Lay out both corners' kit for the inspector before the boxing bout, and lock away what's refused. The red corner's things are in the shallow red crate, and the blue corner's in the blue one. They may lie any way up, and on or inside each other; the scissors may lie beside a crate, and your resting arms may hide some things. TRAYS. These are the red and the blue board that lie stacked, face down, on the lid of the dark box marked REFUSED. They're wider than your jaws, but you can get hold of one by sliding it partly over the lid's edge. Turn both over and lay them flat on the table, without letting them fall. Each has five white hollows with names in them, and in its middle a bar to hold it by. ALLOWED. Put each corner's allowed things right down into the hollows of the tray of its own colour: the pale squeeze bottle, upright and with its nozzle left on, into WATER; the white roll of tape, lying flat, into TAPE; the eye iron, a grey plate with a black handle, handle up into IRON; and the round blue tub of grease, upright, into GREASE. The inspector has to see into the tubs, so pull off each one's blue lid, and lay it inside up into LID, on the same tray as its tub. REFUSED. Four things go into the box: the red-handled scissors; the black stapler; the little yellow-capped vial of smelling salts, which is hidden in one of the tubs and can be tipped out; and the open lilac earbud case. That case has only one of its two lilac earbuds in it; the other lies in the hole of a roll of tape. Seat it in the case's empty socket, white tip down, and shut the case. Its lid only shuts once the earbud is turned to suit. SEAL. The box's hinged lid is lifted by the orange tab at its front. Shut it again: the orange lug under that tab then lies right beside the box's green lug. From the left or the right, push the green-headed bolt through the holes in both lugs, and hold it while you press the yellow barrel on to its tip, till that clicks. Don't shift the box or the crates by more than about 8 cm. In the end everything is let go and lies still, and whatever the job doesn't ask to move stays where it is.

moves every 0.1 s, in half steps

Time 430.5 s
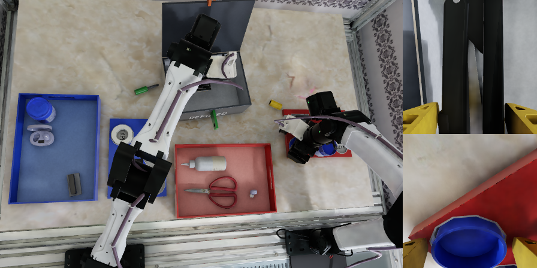C573 R616715292509600499553497585070 L535692338530591528512526404053

R498464492 L498608496488500505490
R498448492494502498500 L498610498490500504490
R500434494496508498500 L500612502494500504490
R508430498496522498460 L500612500492500504490
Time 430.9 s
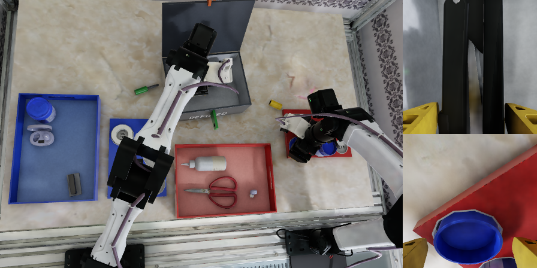C573 R616712293509600497554497584062 L534702338529592527511525404053

R516432497494538496460 L500604498492500504490
R526434499492548496460 L498584500492500504490
R536438504490554496468 L498580496492500504490
R544446506488556495477 L496576492488500505490
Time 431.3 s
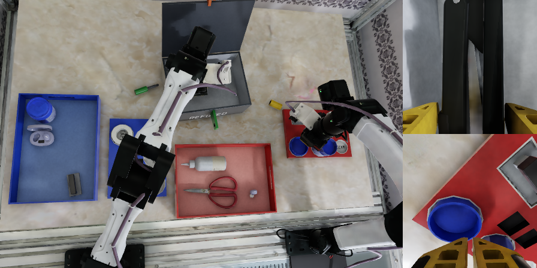C573 R619704297508600497569496572001 L535704340530591529512527404053

R548456504484556495500 L495578488488500505490
R550466502482556495500 L493574488486498505514
R550468504480556495500 L493574488486498505512
R548470504482556495500 L495550486486500505511
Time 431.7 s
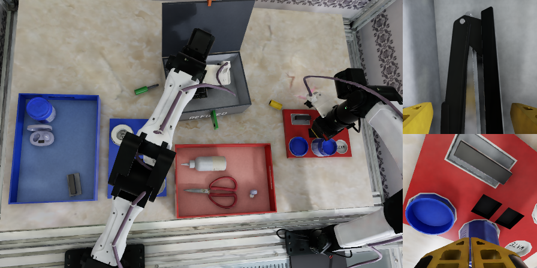C573 R627701302507599492585498552000 L535707340530591529511527404064

R546472506482556495500 L493520484488500505500
R540478500482554497500 L493480484490500506500
R534482496482550497500 L493454484490500506500
R525484489484542497500 L493448484490500506500
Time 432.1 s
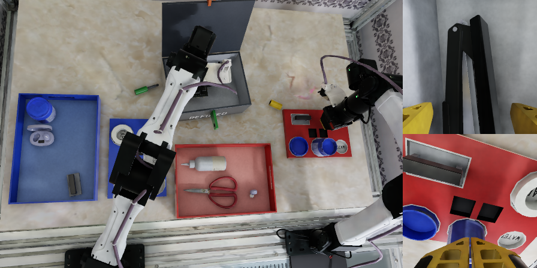C573 R633700306505599488595499530000 L536704341530591529512527404064

R517486485484536497500 L489456481492498504500
R511488484486532497500 L487472475490498506500
R509488484488528497500 L483480469488498505500
R509490484488524497500 L487472471492500504500
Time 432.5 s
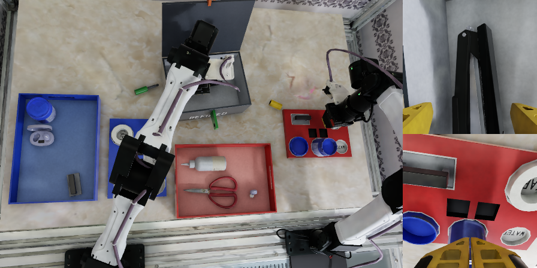C573 R634701306504599485598499518000 L536700341530591529512527404064

R509488486488522497500 L489464477
R509488486488518497500 L489460479
R507488486490518498500 L491454480498500502500
R505488484490518498500 L491450480
